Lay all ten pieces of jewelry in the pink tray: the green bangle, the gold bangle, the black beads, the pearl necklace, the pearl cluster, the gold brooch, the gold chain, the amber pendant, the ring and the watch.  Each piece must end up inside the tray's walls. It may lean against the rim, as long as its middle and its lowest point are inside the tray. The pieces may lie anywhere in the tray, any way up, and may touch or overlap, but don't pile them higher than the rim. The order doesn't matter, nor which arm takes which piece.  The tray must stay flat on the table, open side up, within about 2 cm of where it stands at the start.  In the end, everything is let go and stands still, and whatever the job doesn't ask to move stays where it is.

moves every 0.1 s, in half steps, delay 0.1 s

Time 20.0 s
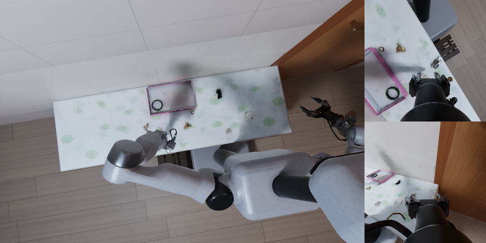C585 R678765304456562565584503554088e692709167 L471809247499600500461500408052e454645230

L506500476500512498500
L504500479500510500500
L505498485500506500500
L505498485500506500500
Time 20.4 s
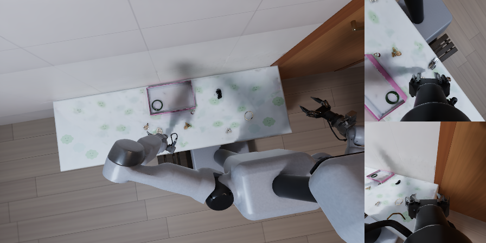C585 R678765304456562565584503554088e692709167 L471809243499600500454500411052e455645231

L503500485500508500500
L503500485500506500500
L503500485500506500500e497500493
L505500485
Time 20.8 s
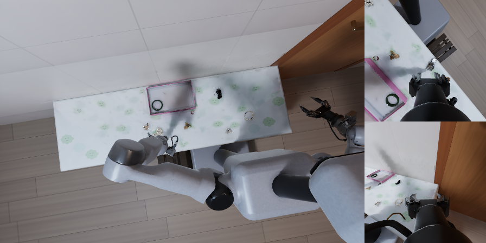C585 R678765304456562565584503554088e692709167 L472809240499600500450500413052e455644232

L504500487500504500500
L504500489
L504500489500504500500
L504500489500506500500
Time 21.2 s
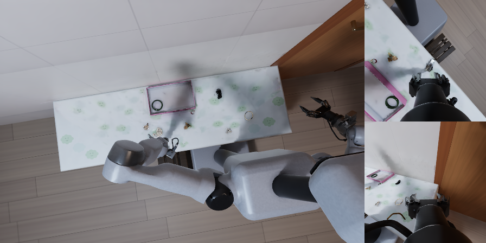C585 R678765304456562565584503554088e692709167 L472809238499600500448500415052e455644231

L504500487500506500500
L504500487500506498500
L504500487
L504500487500504500500
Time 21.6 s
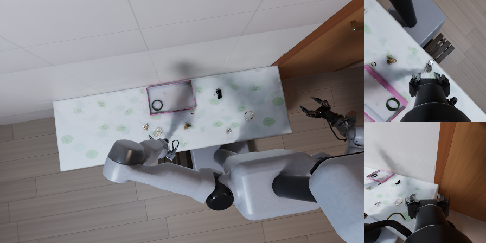C585 R678765304456562565584503554088e692709167 L472809237500600500444500417052e455644231

L504500487500506500500
L504500489
L503500493
L504500497
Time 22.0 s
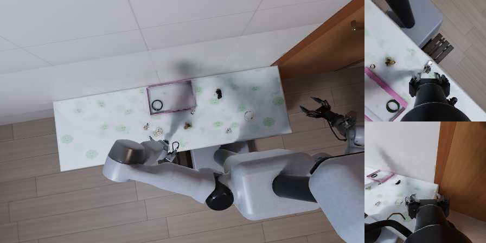C585 R678765304456562565584503554088e692709167 L472809235500600500442500419052e455644232

L504500497
hold
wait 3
L502512500500504500500
L506522499500506500500
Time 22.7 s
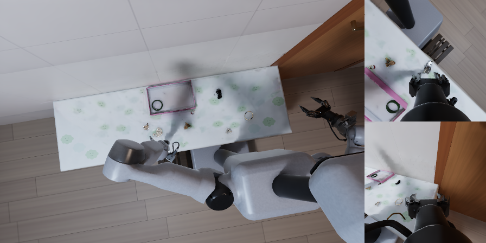C585 R678765304456562565584503554088e692709167 L473809234500600500441500419052e455645232

L502520502
L498522500
L496528503
L496530501
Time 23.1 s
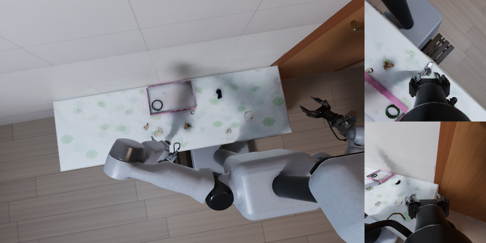C585 R678765304456562565584503554088e692709167 L474814234500600500440500420052e454649232

L496522503
L494522503
L494524503
L494520501
